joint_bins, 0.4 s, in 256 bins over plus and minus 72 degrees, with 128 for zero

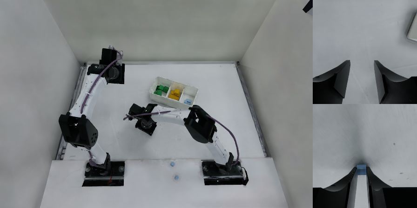R joints 62 127 96 -50 0 1, 202 72 16, 8 15 -99, 88 -48 0, 14. L joints -11 95 96 -51 -7 -3, 412 243 237, 64 -1 -77, -8 -100 -5, 44. Camera -179 38 963, 52 0 -86, -1 -100 0

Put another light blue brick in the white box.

121 119 135 107 121 112 0 128 128 128 128 128 128 119
